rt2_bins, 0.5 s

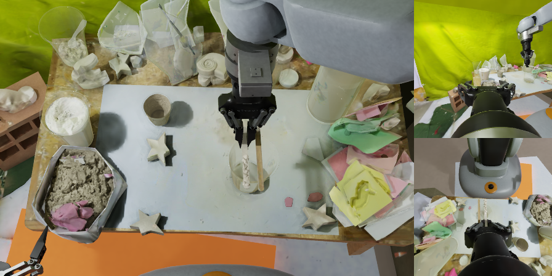R 433 -56 119, -29 -1 -96, 0 100 -1, 9. L 304 320 135, 93 -26 -25, -27 -96 0, 102. Camera 101 16 961, 38 -1 -93, -2 -100 0

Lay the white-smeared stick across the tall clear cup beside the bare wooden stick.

0 129 128 128 129 127 128 203 128 128 128 128 128 128 0
